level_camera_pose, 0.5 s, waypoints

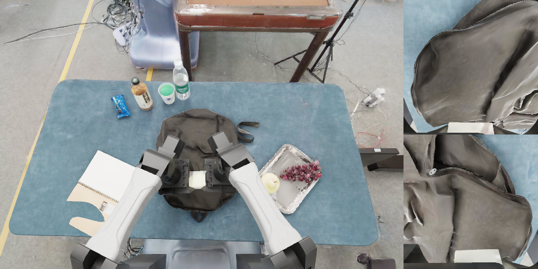R -3 749 151, -19 98 -3, 2 -3 -100, 55. L -39 752 148, 20 98 -1, -2 1 100, 55. Camera 885, -1 92 39, 100 1 0
R499687288481598497502497400055 L490688287520598499498501600055

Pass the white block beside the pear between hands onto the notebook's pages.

R499687288481598498502498400074 L490688287520598499498501600040
